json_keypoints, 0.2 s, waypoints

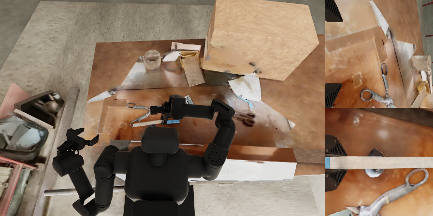R 381 -6 85, -4 20 -98, 99 17 0, 26. L 263 457 149, 75 -28 -60, -36 -93 -2, 108. Camera -169 -26 1324, 47 2 -88, 4 -100 0
{"right": {"points": [385.6, -30.2, 202.8, 358.4, -10.1, 85.4, 403.3, -2.4, 85.1]}, "left": {"points": [172.9, 490.9, 221.4, 239.4, 397.9, 147.8, 285.6, 517.1, 150.1]}}

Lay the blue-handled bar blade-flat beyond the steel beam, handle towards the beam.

{"right": {"points": [388.0, -32.2, 209.7, 370.4, -5.1, 93.5, 395.1, -1.3, 93.3]}, "left": {"points": [177.4, 487.3, 225.2, 249.8, 410.7, 152.9, 282.7, 492.2, 152.9]}}
